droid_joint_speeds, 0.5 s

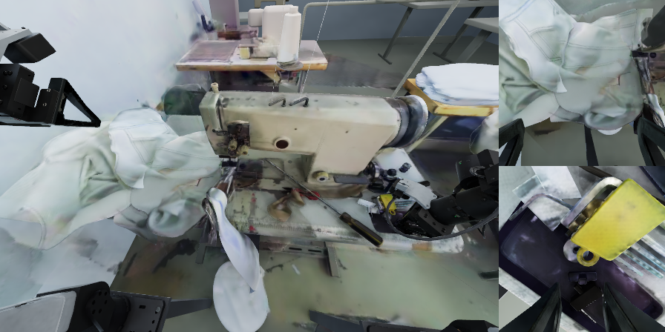R joints -24 94 48 -40 -10 -66, 257 -391 15, 13 13 -98, 68 -74 -1, 39. L joints 13 76 99 -84 7 12, 271 354 322, 49 -1 -87, 0 -100 1, 98. Camera 61 5 476, 62 9 -78, 9 -100 -5

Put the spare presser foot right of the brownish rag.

[0.00, 0.07, -0.03, 0.08, -0.01, 0.00, 0.59, 0.00, 0.00, 0.00, 0.00, 0.00, 0.00, 0.00]
